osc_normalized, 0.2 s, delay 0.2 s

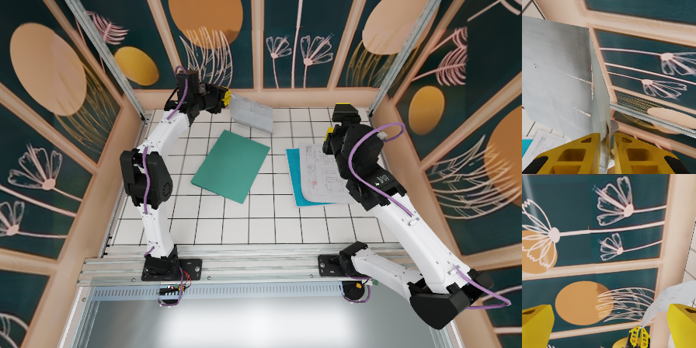R 336 -218 376, 99 -1 -14, -14 1 -99, 73. L 579 111 259, 68 -63 -38, 37 -15 92, 8. Camera -106 -2 845, 50 -1 -87, -2 -100 0

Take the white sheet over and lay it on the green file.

[0.001, 0.000, 0.001, 0.001, -0.004, -0.005, -0.60, -0.121, 0.058, -0.097, 0.040, 0.080, 0.003, 1.00]
